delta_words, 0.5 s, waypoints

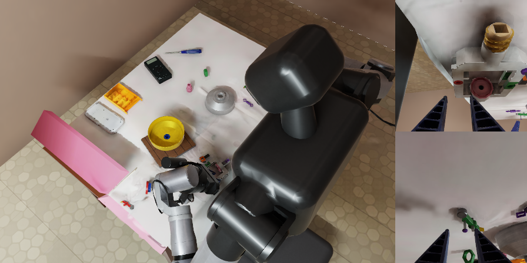R 260 1113 903, -47 87 14, -37 -5 -93, 32. L 62 1102 447, 44 83 34, -60 0 80, 29. Camera 1153, -1 86 50, 100 1 0

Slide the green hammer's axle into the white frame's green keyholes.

R left 6 down 16 tipaway 1 cw 1 tipleft 1 open 1 L up 1 tipaway 0 open 1
